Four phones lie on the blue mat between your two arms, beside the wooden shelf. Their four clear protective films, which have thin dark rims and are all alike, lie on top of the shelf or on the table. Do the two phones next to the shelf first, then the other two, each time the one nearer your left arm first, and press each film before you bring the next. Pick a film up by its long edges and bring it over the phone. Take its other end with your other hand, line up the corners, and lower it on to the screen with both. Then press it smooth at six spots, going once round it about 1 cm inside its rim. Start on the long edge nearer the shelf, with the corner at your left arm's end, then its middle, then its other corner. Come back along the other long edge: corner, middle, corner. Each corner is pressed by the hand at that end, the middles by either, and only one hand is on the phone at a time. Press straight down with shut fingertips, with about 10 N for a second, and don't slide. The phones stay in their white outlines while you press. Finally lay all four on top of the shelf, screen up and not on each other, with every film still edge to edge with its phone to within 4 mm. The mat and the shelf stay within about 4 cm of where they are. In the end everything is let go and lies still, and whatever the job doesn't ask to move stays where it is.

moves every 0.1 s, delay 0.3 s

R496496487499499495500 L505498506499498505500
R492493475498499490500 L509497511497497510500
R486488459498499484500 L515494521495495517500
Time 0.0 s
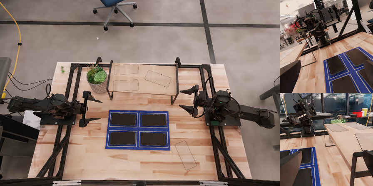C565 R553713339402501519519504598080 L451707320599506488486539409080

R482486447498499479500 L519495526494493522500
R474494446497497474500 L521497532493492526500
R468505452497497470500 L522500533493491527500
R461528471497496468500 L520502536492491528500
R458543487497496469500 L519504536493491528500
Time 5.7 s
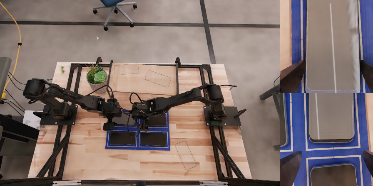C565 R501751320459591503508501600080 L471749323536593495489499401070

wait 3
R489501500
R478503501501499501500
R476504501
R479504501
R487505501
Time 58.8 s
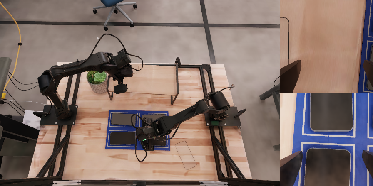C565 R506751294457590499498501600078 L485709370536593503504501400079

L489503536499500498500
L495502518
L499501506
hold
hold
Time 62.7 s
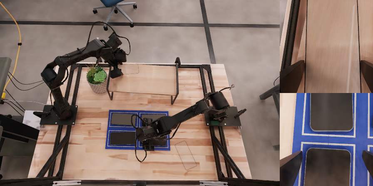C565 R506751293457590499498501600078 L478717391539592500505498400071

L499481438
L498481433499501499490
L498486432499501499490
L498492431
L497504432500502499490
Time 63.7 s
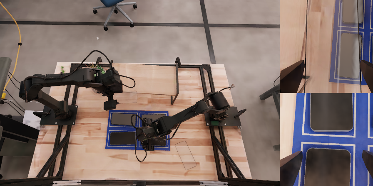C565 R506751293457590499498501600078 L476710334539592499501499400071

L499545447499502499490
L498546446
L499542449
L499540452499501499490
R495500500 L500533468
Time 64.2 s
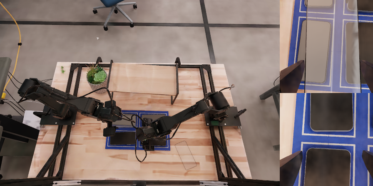C565 R506751293457590499498501600078 L474733307540592498498499400071

R489499500 L500527483
R487498500 L501514494
R487499500 L500504498
R492500499
R497500499
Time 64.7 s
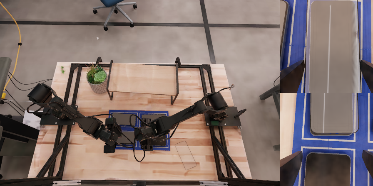C565 R503751294456590499498500600078 L473749294540592498498499400071

L501498499
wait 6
R490501500
R481501499
R478502499
R482504499
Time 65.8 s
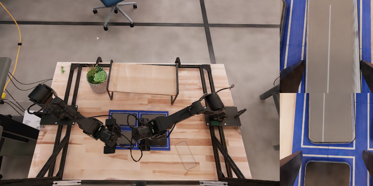C565 R500751293457590499498500600078 L473748294540592498498499400071

R488505499
R493506500
R498504500
R499502500
R500501499500500500483
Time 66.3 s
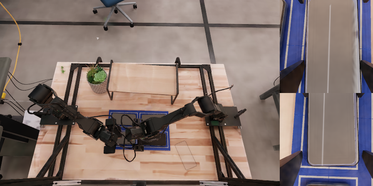C565 R492754293457590499498500600078 L473748294540592498498499400071

R500500499500500500483
R499500500500500500489
R499500500500500500491
R500500500500500500491
R500499499500500501492
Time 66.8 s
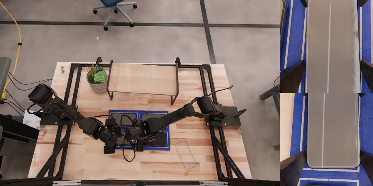C565 R492754293457590499498500600071 L473748294540592498498499400071

hold
hold
hold
hold
hold
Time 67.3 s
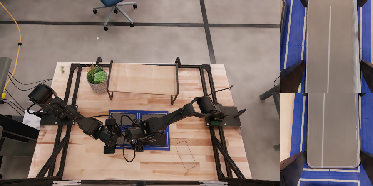C565 R492754293457590499498500600071 L473748294540592498498499400071

R500501500500500499490 L501503501500500499490
R501504501500500497490 L501505500501500498490
R500504500 L500506500
R499504500500500499490 L500506500500500498490
R499504501 L500505501
R500504500 L499505501
R500504500 L500503500
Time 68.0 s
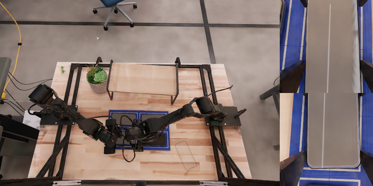C565 R493756293459591499498500600070 L473750293542591498498499400071

R500503500 L499503500
R500503500 L499502501501500502490
R500502500500500501490
R500502501
L500501501500500501490
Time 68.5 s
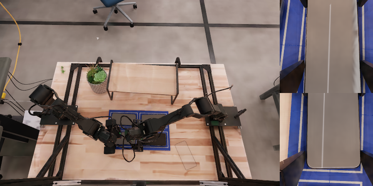C565 R493757293459591499498500600070 L473751293543590498498499400071

hold
hold
hold
hold
hold
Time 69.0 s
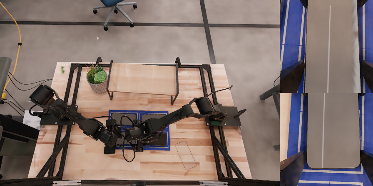C565 R492757293458591499498500600070 L473751293542591498498499400071

R500501500500500501514 L500500500500500501514
R500501500500500501509 L500501500500500501510
R500501500500500500508 L500500500500500500508
hold
hold
hold
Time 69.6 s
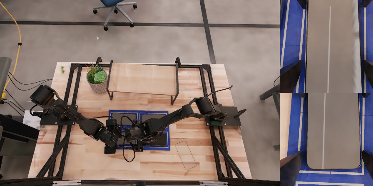C565 R492757293457590499498500600078 L474751294541591498498499400079

hold
R500493500 L500494500
R501487500 L500487500
R506489497500500500460 L497490502500500502460
R510495495500500499460 L494497505500500504460
R518499491500500498460 L490502507500500507460
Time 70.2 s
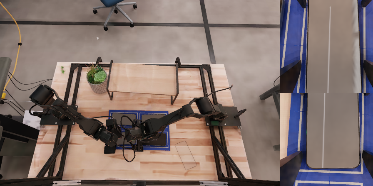C565 R493756293458591499498500600078 L473749294541591498498499400079

R522497489500500498460 L488501508499500508460
R525497489500500497464 L487500509499500509464
R525497489500500497479 L486501510500500509478
R520498491 L488501508500500508500
R516498493500500498500 L491500507500501506500
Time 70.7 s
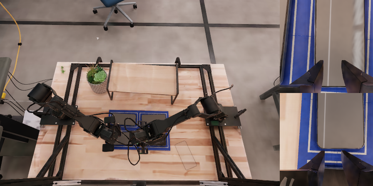C565 R501753289461592499498500600002 L469749297530595498498498400004

R508499496 L496500503500501503500
R503499500
hold
hold
hold
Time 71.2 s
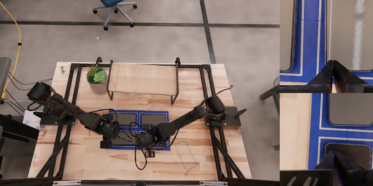C565 R508752286463593499498500600000 L465749300522598498497498400000

hold
L500505500
L500508500
L497510501500500501500
L495509501500500503500
L496506501
L497503501
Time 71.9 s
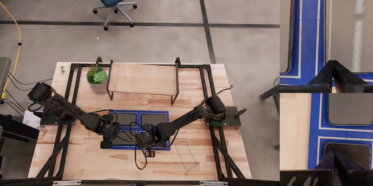C565 R508752286463593499498500600000 L465751300522598498497498400000

L497503501
L498503501
L497503501
L497503500
L497503501
L498503501
L498503501
L497503500
L498503501
L497503501
L500495500500500500500
L502487499500500498500
L520488500
L537492501
L541498502
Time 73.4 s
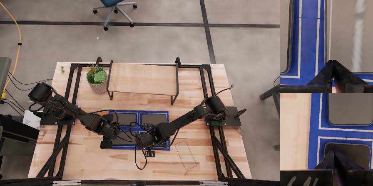C565 R508752286463593499498500600000 L465750300521598498498498400000

L537502501
L521507500
L507509500
L496510500501500502500
L494510501501500503500
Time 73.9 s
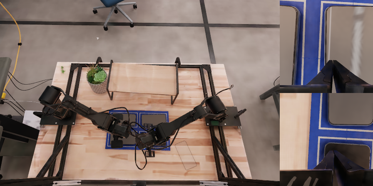C565 R508752286463593499498500600000 L481750300522597497498497400000

L496506501
L496504501
L497504501
L497504501
L496504500
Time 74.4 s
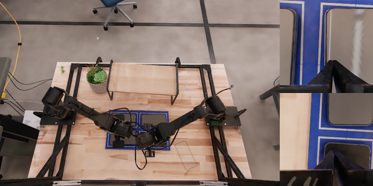C565 R508752286463593499498500600000 L481752300522597498498498400000

L497504500
L497504501
L496504501
L496504501
L496504501
L497504501
L497504501
L500494500500500500500
L502486499500500499500
R492501507 L491489497
R484503514 L479495495
R474503524 L463500491
R469504529 L453499489
R473504527 L448499488
R478503521500501500500 L449499488499500500500
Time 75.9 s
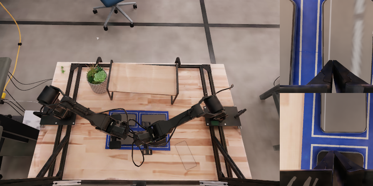C565 R502753291463593499498500600000 L473749298522598498498498400000

R489502510 L458499491
R497501504 L468498492
L484499496
L495500499
hold
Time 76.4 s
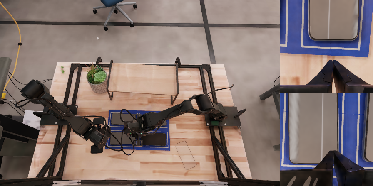C565 R493754300463593499499500600000 L451747293522597497498498400000

hold
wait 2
R500504499
R500508499
R503513500501499498500
R506516501501499496500
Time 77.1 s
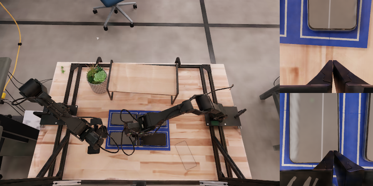C565 R494755300463593499499500600000 L450747293522597498499498400000

R505510501
R504507501
R504507501
R504507501
R503506501
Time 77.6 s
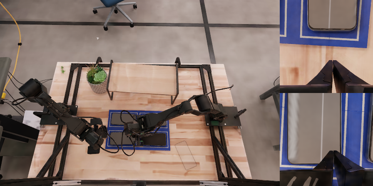C565 R494757300463593499498500600000 L450747293522597498498498400000

R503507501
R503506501
R504507501
R503506500
R503507501
R503506501
R503506501
R500495500500500500500
R497485499500500502500
R497487485
R499492473
R500499467
R501504471
R500507484
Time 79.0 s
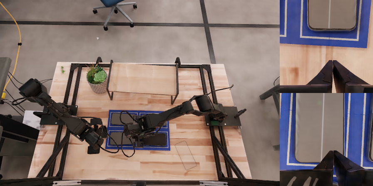C565 R494753294463593499497500600000 L450747293522597498498498400000

R500508495
R503512502500501498500
R506515503500501496500
R505510502
R503506501
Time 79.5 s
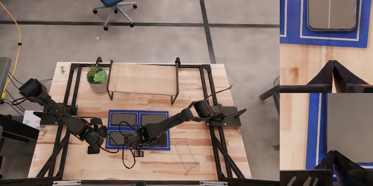C565 R494757287463593499498500600000 L450747293522597498498498400000

R503507501
R503507501
R502506501
R503507501
R503507502
R503507501
R504507501
R503506502
R503507501
R503507501
R500495500500500500500
R497485500500500502500
R480486499
R463490499
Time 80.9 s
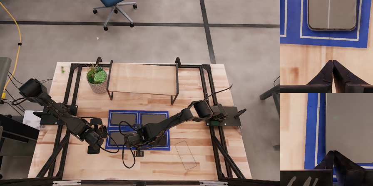C565 R494757287463593499498500600000 L450747293522597498498498400000

R458497500
R463502500
R479502500
R493501500
hold
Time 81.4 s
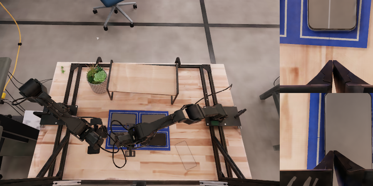C565 R479754287463593499499500600000 L450747293522597498498498400000

hold
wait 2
R500504500
R500507500
R503513501500500498500
R505517502501500496500
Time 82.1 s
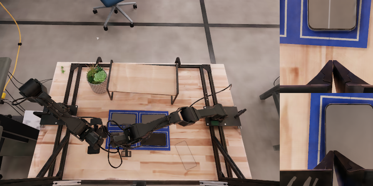C565 R478755287463593499499500600000 L450747293522597498498498400000

R505512501501500497500
R504508500
R503508500
R503508501
R503507501
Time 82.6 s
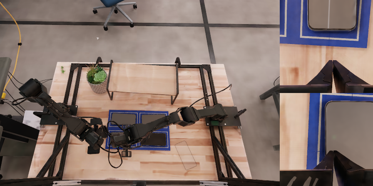C565 R478757287463593499499500600000 L450747293522597498498498400000

R504508501
R503508501
R503507501
R503507501
R503509501
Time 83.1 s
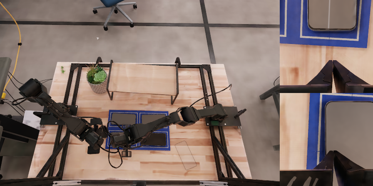C565 R478757287463593499499500600000 L450747293522597498498498400000

R503508501
R503507501
R500496500500500500500
R497484500499500502500
R509488500 L508501497
R519493499 L516503494
R535499499 L528503490
R545500500 L534503487
R549499500 L530503488
R549499500 L524502490
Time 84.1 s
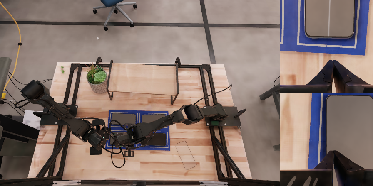C565 R486754286463593499498501600000 L456748291522597498498498400000

R540499500 L513505495
R530499499 L505508498
R515500500 L498510501500500501500
R505500500 L495510502501500503500
L496506501
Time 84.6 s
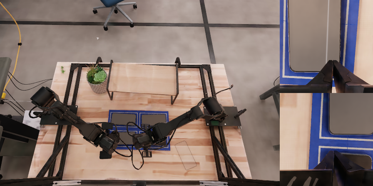C565 R507753286463593499498501600000 L466751287522597498498498400000

L498503500
L498503501
L498503500
L497504501
L498503501
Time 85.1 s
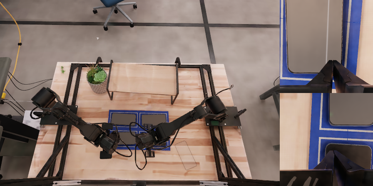C565 R508752286463593499498501600000 L465752287522598498498498400000

L498503501
L498503501
L498503500
L498503501
L498503501
L497503500
L500495499500500500500
L502486499499500498500
L503489499
L502496499
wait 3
R504496500501496499540 L509494501500501499540
